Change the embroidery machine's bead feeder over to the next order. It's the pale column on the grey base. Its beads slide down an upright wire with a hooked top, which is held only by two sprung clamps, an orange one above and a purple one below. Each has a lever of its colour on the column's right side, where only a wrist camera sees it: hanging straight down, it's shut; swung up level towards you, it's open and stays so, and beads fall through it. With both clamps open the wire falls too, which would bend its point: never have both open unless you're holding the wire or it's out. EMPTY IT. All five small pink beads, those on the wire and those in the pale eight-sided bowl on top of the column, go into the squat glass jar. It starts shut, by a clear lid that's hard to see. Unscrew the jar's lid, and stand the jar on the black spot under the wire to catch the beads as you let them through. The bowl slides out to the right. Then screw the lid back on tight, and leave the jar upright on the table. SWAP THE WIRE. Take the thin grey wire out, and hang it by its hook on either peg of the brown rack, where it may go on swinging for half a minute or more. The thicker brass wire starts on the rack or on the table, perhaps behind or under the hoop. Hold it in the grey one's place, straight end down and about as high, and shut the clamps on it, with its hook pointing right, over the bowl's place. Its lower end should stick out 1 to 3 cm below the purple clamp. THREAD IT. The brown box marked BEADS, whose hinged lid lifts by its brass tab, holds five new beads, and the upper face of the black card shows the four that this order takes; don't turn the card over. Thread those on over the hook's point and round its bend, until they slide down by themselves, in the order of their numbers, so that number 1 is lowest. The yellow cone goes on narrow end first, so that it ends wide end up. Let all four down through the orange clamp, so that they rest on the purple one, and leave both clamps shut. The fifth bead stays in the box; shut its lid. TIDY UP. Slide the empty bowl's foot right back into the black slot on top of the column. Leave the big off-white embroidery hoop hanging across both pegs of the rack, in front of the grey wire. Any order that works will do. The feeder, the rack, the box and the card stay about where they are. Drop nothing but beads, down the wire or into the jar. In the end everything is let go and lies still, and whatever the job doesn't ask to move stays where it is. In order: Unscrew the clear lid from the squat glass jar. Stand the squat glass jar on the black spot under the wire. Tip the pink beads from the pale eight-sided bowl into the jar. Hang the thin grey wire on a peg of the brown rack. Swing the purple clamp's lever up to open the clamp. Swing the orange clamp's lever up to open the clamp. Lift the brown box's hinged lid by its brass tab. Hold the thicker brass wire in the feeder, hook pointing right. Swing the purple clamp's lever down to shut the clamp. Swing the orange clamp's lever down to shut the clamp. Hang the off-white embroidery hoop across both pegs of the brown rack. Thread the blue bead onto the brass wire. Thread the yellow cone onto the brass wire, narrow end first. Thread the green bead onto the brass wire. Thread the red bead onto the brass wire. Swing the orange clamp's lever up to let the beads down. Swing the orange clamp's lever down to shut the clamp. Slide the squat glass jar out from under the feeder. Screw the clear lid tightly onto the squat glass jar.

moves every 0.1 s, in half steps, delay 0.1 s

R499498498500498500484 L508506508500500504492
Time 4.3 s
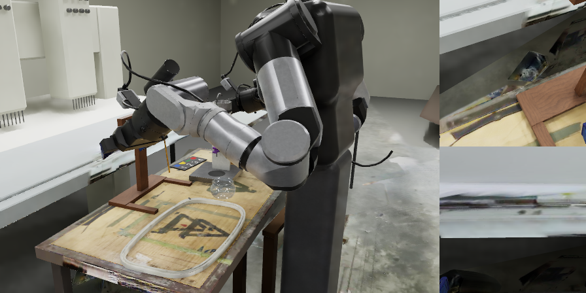C518 R485584611412530536538502592104e608573564 L436581485441556559572502570103e529558409

R501496497497498499484 L515514513500500509492
R501494497497496499491 L522518519500500509495
R499492498 L520518520499500507500
R500494500497498499500 L521516522500502509500
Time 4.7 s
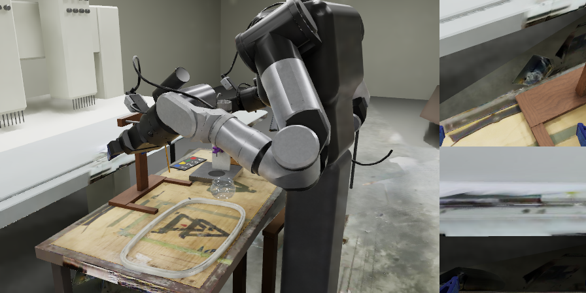C518 R486584611411531533536503593089e609572566 L439584487438553558571507570096e535560412

R499494498e505494522 L515510515501500506500
R501492497497496499500e508490527 L519510509500502504500
R501492493497492497500 L524510509501504506500
R500488496497492497500 L527514508501504506500
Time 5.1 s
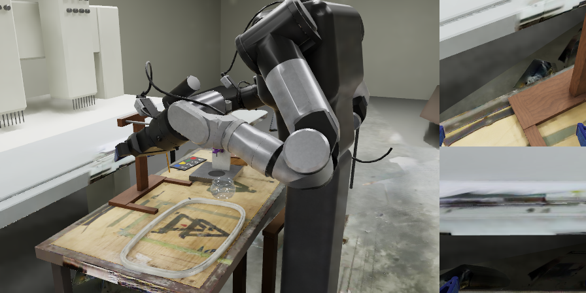C518 R486583610410533530534505594089e610571570 L442586490436550558571511569096e541561415

R500486496497494499500 L528512509501504506500
R500488496496494500500 L528512509499504507500
R500490496495494498500 L528512509499506507500
R501488497495494498500 L528512509501506506500
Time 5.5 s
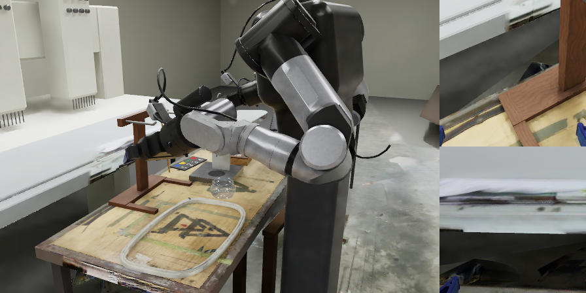C518 R486581608410535525529508595089e611569576 L447588491435546560573516567096e549558416

R500488496497494499500 L522512505
R500488496497494497500 L524510500501504502500
R499488492494494496500 L528504499502508504500
R499484494495492498500 L532508494501510502500
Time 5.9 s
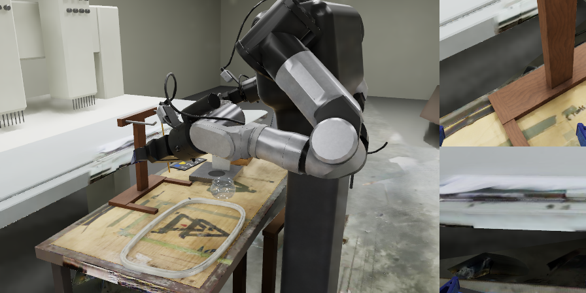C518 R486579607409537519525511596089e611566581 L452589492436543563575518564096e553554414

R501486493495492498500 L532508492500510500500
R500486496495494498500 L532508492500510500500
R499486492495492498500 L531506495501510502500
R499484492495492498500 L531506495501510502500
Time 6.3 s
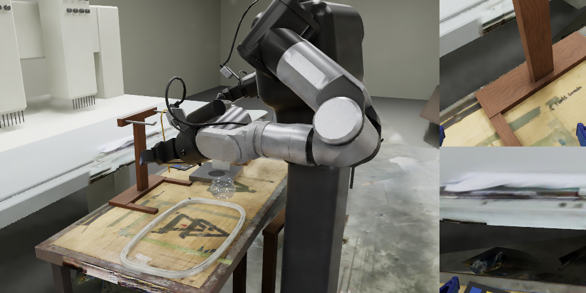C518 R486576605409540512520515597089e611563587 L458590491440542568579519558096e553545406

R501490497 L520506496500506500500
R499488492496496495500 L522506495499508498500
R499486483490492493500 L527504497502514499500
R495476483491490495500 L532508492501516497500
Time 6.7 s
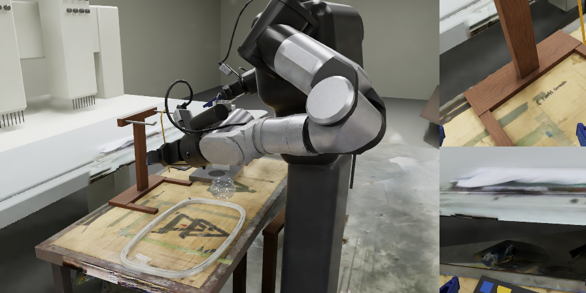C518 R486574603410543506516519597089e610561592 L463590491444540573583519553096e548535400

R496480482493492494500 L532510492501514497500
R497480484493492494500 L532508492501514497500
R496480480492492492500 L528508494500514496500
R494482481492494492500 L522510495500514496500
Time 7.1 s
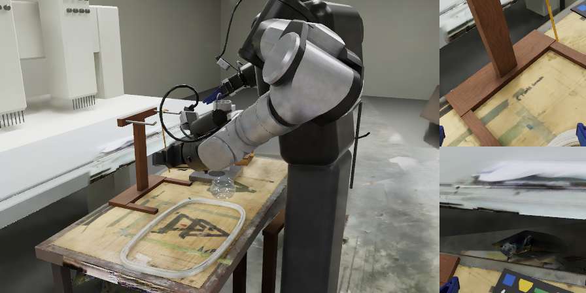C518 R485570598412547497510525596089e607557598 L469591490453540579588518544096e531520392

R493482479493492494500 L520508496501514497500
R495484478492492492500 L520508496501514497500
R494484481492494492500 L521506497501512497500
R495486483493496494500 L516506497501510497500
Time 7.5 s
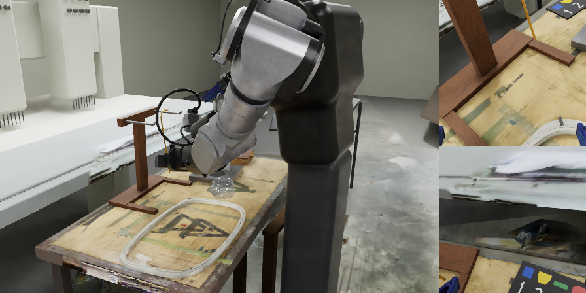C518 R484566594415551490507530595089e602554603 L473592489461540583592515535096e517511391

R494490481493498494500 L513504499501510497500
R492490477495498494500 L510504498501510497500
R491488475494496492500 L510504498503510497500
R490488474494496492500 L511506500501510497500
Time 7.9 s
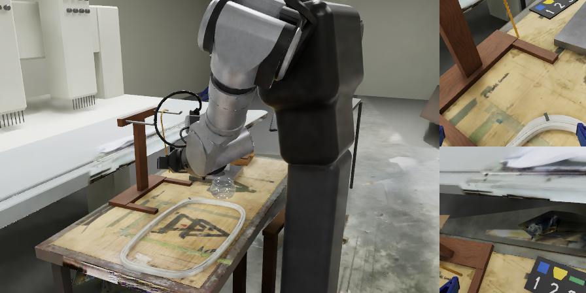C518 R483564589417554486506534594089e596553607 L476592489468539586595513529096e509507393

R489490476497498493500 L511506500501510497500
R490490474496498491500 L511504500503510497500
R493488475494498492500 L510504498501510497500
R495492483 L505502498500506500500
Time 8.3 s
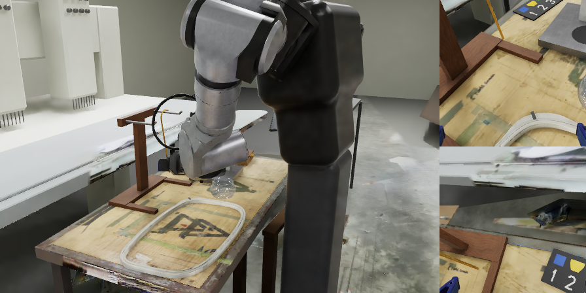C518 R481562584421559482507537592089e589550610 L478593489476538589597510522096e503506395

R493496484498500495500 L504504500502506499500
R492496477497502493500 L508506503503510497500
R488492473497500493500 L508506503501510497500
R490492472496500491500 L507506501501510497500
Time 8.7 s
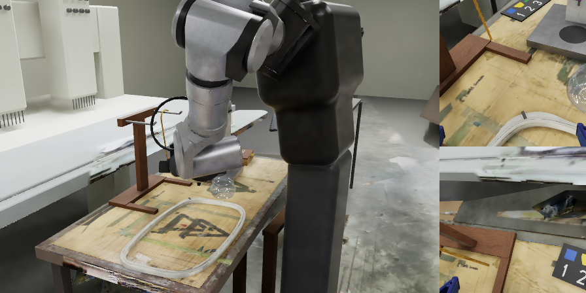C518 R479561580424562481509539592089e583549611 L480594489482538591598508516096e500506396

R490492472496500491500 L510506502503510497500
R490492472499500492500 L507506501502510499500
R490494472497500493500 L507506501501508497500
R490494478498500495500 L505504502501506497500
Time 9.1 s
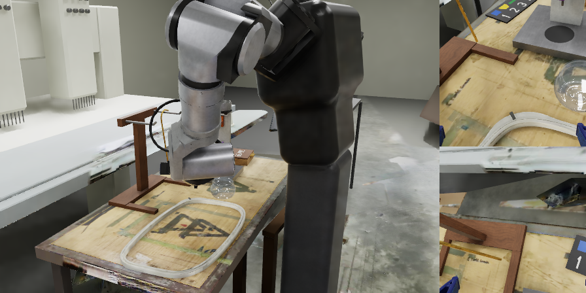C518 R477559574428566480512541591089e574546612 L482595490489537592599506510096e497507397

R492496477497502493500 L506506504502508499500
R490496474498502490500 L507508506504510498500
R490496472499502492500 L508510508504510498500
R490496472497502493500 L508510508504508498500
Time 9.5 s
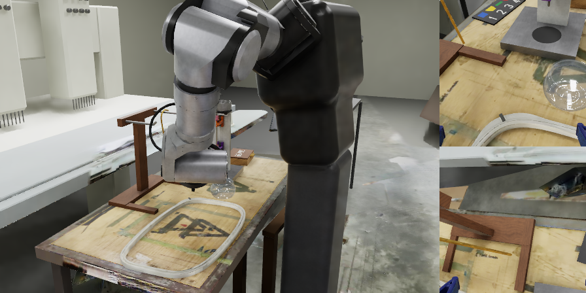C518 R476558569431570480516541590089e566544612 L483596491495535593600504503096e496509397

R491496471496500491500e467472504 L508510508503508497500
R490496472498500490500e466464506 L508512508503510497500
R489496476500502491500 L508510508504510498500
R494498481499502494500 L505508506502506499500
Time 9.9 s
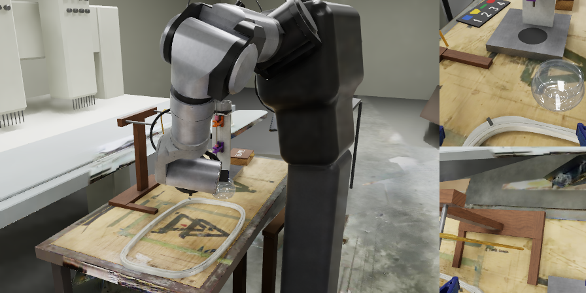C518 R474557564436574479519542589089e558539612 L485598492502533594600502497096e495513398

R495498478497502493500 L508510508502506499500
R495502474498504490500e472470501 L510516513504510498500
R495502469498502490500e470462502 L511518515504510498500
R495502474500502491500 L509516516504510498500
